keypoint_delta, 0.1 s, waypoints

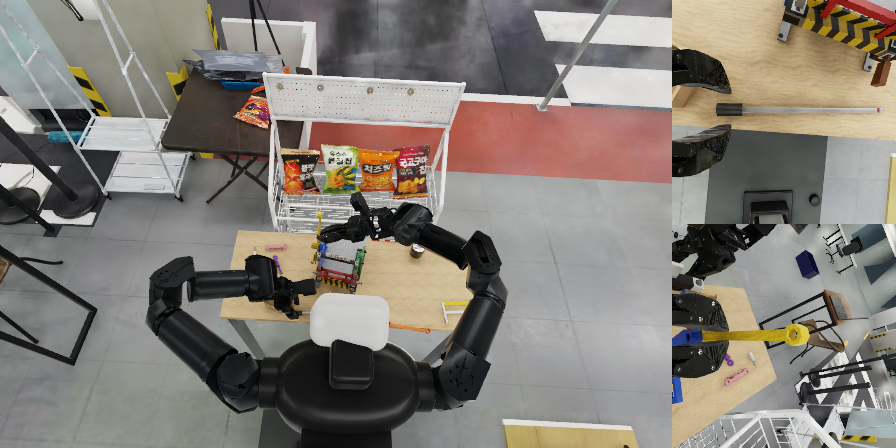R -27 1143 642, -87 48 5, 22 30 93, 10. L -110 1354 449, 25 97 2, 6 0 -100, 40. Camera 1408, 2 85 52, 100 -3 0

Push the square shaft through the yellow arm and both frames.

R500502499501500510496494491 L503508501497500502499500494
